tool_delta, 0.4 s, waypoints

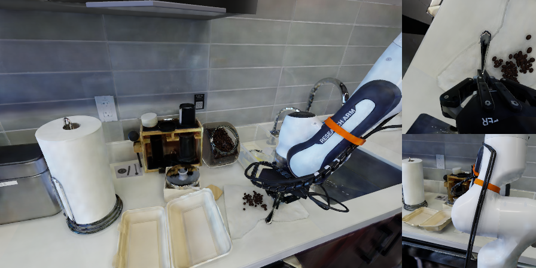R 285 535 503, 0 100 0, -83 0 56, 7. Camera 550, 1 46 89, 100 -3 0

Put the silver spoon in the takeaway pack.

R520511421500501496493
